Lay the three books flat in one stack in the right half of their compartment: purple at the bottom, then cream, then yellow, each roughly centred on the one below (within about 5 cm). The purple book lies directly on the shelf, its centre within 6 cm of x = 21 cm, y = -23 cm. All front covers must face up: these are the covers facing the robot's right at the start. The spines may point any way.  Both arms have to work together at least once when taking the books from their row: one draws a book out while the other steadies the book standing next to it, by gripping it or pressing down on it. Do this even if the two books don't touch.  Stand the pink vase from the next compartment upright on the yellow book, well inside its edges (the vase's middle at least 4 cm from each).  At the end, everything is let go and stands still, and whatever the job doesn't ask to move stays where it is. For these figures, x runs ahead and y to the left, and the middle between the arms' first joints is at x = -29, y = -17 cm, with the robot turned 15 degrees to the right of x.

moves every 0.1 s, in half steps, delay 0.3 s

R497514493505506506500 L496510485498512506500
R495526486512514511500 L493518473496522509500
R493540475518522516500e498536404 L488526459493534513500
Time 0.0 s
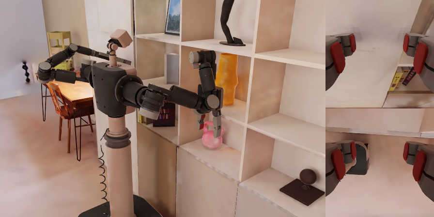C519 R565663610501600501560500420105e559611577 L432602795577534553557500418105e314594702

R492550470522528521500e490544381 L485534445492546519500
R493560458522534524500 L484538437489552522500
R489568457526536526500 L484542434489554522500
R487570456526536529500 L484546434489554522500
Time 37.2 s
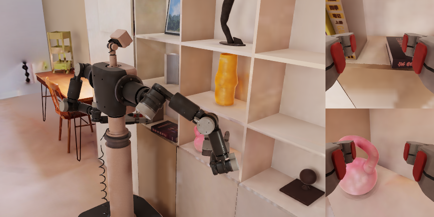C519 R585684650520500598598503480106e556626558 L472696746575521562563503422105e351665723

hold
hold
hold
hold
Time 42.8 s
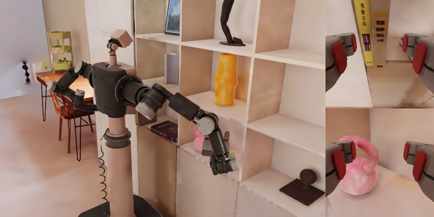C519 R585684650520500598598503480106e556626558 L442685759579525557558503419106e325643745

L511522505501500498489
L521544512502500497489
L529554521504500495484
L535564523504500495485
L535548523505500496493
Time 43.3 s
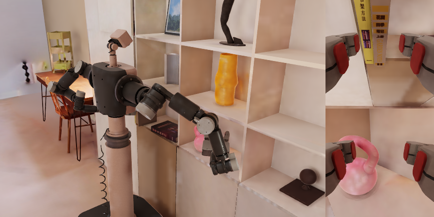C519 R585684650520500598598503480106e556626558 L443689759578525557558503419093e326644745

L531528522
L529518521501500498507e513512499
L529514521e511510498
L528510523
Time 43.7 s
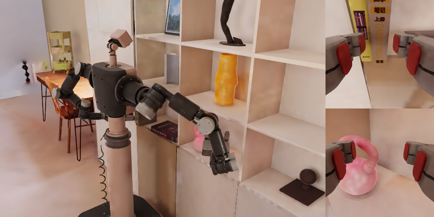C519 R585684650520500598598503480106e556626558 L450700763579522557558503418070e332651745

L528508520
L505488506
L486468492
L487452493496500505500
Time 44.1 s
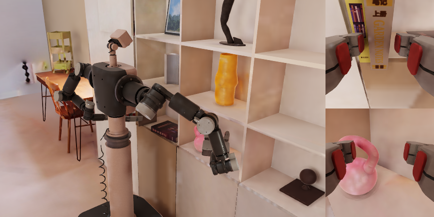C519 R585684650520500598598503480106e556626558 L456703768579521557558503418072e335653745

L497440498495500506500
L499444502495500504500
L498458499495500504500
L500478500498500503495
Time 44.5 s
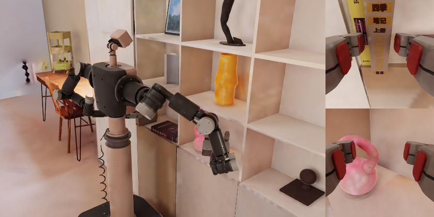C519 R585684650520500598598503480106e556626558 L455695768579522557558504419072e333651746

L500496500e491496491
L500502500500500500506e493496490
hold
hold
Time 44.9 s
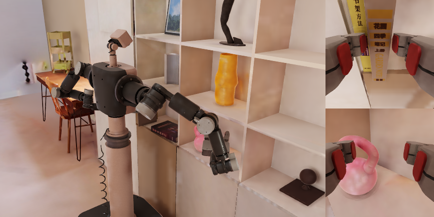C519 R585684650520500598598503480106e556626558 L455687768579526556558503418066e330648747

hold
hold
hold
hold
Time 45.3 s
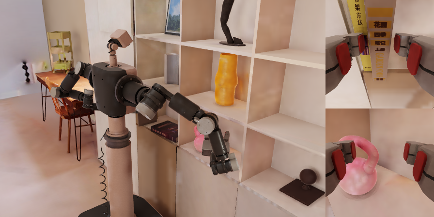C519 R585684650520500598598503480106e556626558 L455688768578526556558503418069e329647746

hold
hold
hold
hold
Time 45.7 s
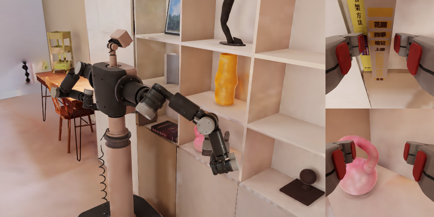C519 R585684650520500598598503480106e556626558 L455688768578526556558503418068e329647746

hold
hold
hold
hold
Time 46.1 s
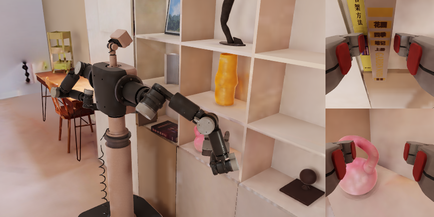C519 R585684650520500598598503480106e556626558 L455688768578526556558503418068e329647746

hold
hold
hold
hold
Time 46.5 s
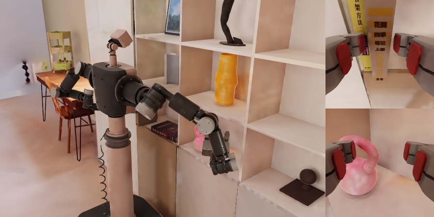C519 R585684650520500598598503480106e556626558 L455688768578526556558503418067e329647746

hold
hold
hold
hold
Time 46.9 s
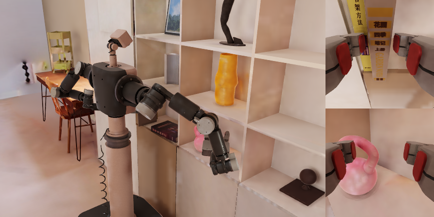C519 R585684650520500598598503480106e556626558 L455688768578526556558503418068e329647746

hold
hold
hold
hold
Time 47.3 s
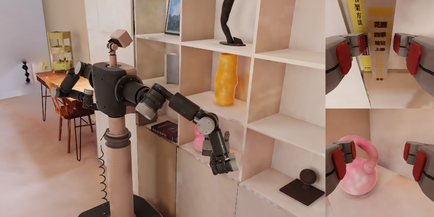C519 R585684650520500598598503480106e556626558 L455688768578526556558503418068e329647746

hold
hold
hold
hold
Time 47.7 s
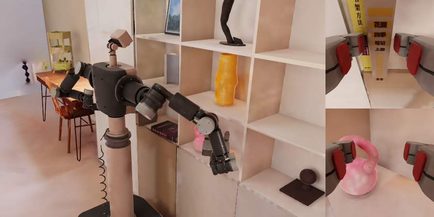C519 R585684650520500598598503480106e556626558 L455688768578526556558503418069e329647746

hold
hold
hold
hold
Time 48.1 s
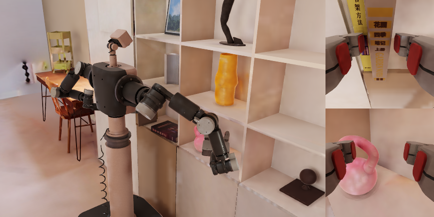C519 R585684650520500598598503480106e556626558 L455688768578526556558503418069e329647746

hold
hold
hold
hold
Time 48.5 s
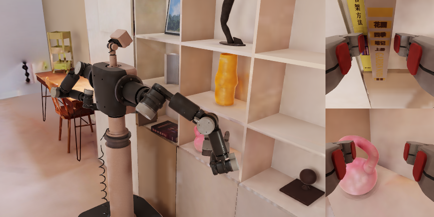C519 R585684650520500598598503480106e556626558 L455688768578526556558503418068e329647746

hold
hold
hold
hold
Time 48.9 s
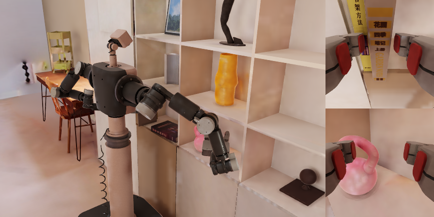C519 R585684650520500598598503480106e556626558 L455688768578526556558503418068e329647746

hold
hold
hold
hold
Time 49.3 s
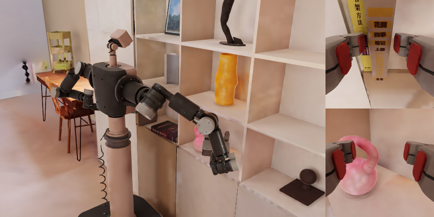C519 R585684650520500598598503480106e556626558 L455688768578526556558503418068e329647746

hold
hold
hold
hold
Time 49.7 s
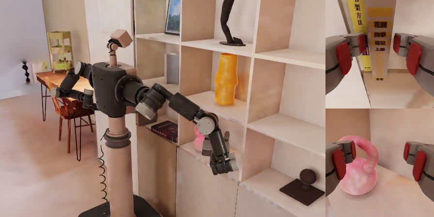C519 R585684650520500598598503480106e556626558 L455688768578526556558503418067e329647746

hold
hold
hold
hold
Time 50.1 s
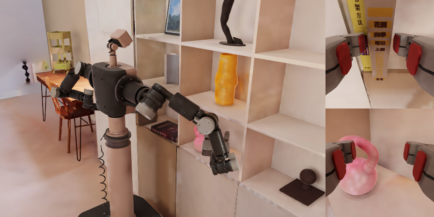C519 R585684650520500598598503480106e556626558 L455688768578526556558503418068e329647746

hold
hold
hold
L500500500500500500479
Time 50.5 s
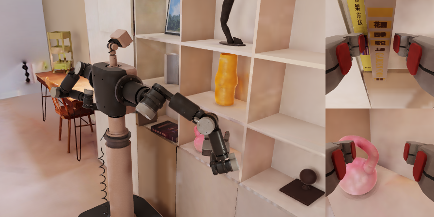C519 R585684650520500598598503480106e556626558 L455688768578526556558503418069e329647746

L498498499500500500482
L498500499500500500487
L500500500500500500487
L500500500498500499468e487494483
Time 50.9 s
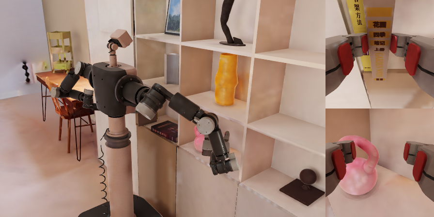C519 R585684650520500598598503480106e556626558 L455688767579526556558503418047e329647746

L498500499500500500472e485492479
L494502501500500500484
L498498499500500500492
L479496485500500500492
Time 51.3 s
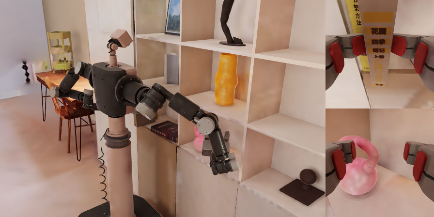C519 R585684650520500598598503480106e556626558 L455687767579526556557503418017e328647745

L461496469500500500492
L446500451e462466460
L441500442e462464453
L435504433
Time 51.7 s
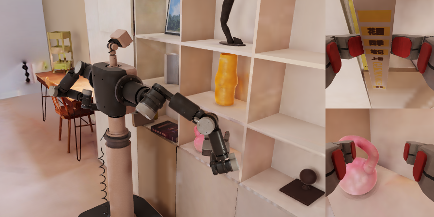C519 R585684650520500598598503480106e556626558 L452687765579525557558502419013e326645743

L436502429
L449502438
L460502449
L480500473
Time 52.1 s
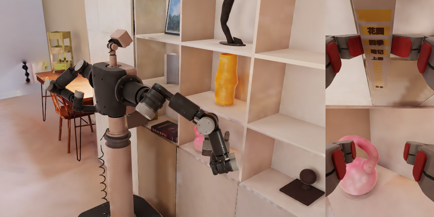C519 R585684650520500598598503480106e556626558 L439686754578525557558503419013e320639737

L495502489
hold
L501500496
hold
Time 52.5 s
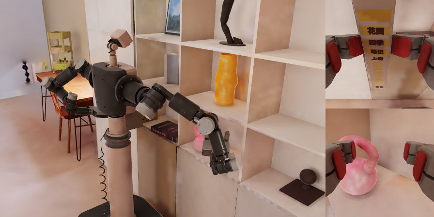C519 R585684650520500598598503480106e556626558 L432687746578526556558503418013e318637732

hold
hold
hold
hold
hold
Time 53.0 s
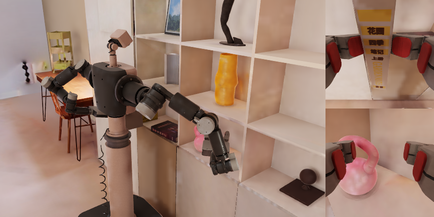C519 R585684650520500598598503480106e556626558 L432687746578526556558503418013e318637732

L512502484490500493492
L522504469481498486492
L538506448468498479492
L548506434458498472492
L556506427452498468492
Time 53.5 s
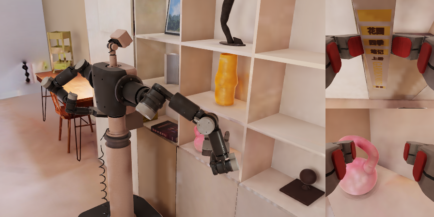C519 R585684650520500598598503480106e556626558 L433687744579526556558496419013e318638731

L558506423450498466492
L559506422450498466492
L560506420450498466492
L561508423450498466492e544540463
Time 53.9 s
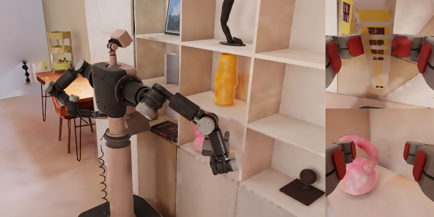C519 R585684650520500598598503480106e556626558 L444689730584526548555459427013e323645726

L563508427450498466492e550538462
L569512439451498465492
L578514448451498465492
L587518465452498468492
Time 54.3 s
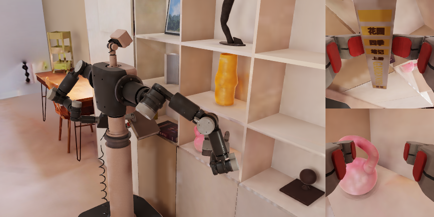C519 R585684650520500598598503480106e556626558 L456691713589521541540422452013e333654719

L595520478452498468492
L594522504468498477492
L588522525483498485492
L578520542491498491492
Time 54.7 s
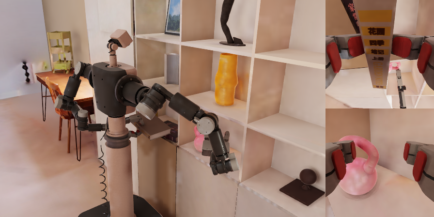C519 R585684650520500598598503480106e556626558 L473696703592513536518402488013e348663715

L571518549
L552518538
L536516526
L518518513
